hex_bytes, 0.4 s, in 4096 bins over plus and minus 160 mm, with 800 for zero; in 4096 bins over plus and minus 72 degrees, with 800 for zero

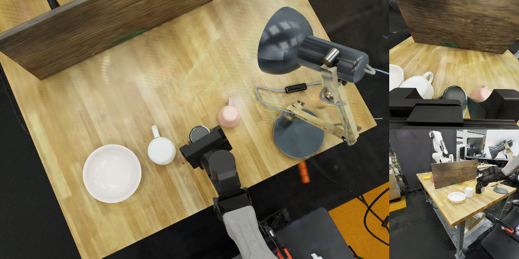R 17 1054 134, -40 48 78, 86 -10 50, 58. Camera 1135, 0 99 15, 100 0 0

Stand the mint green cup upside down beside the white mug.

7B080B8767FC826817C4E
